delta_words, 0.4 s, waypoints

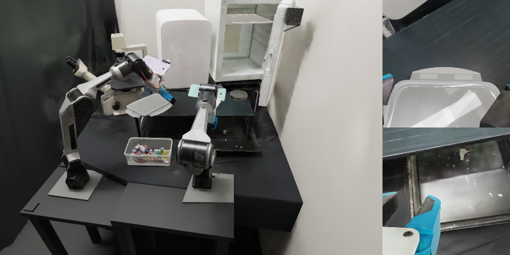R 82 638 912, 12 82 57, 98 0 -20, 41. L -133 598 1095, 35 77 53, 81 3 -58, 110. Camera 786, 1 58 81, 100 -1 0

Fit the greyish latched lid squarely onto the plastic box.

R right 0 tipaway 0 open 1 L right 20 up 10 near 110 tipaway 4 cw 30 tipleft 4 close 11
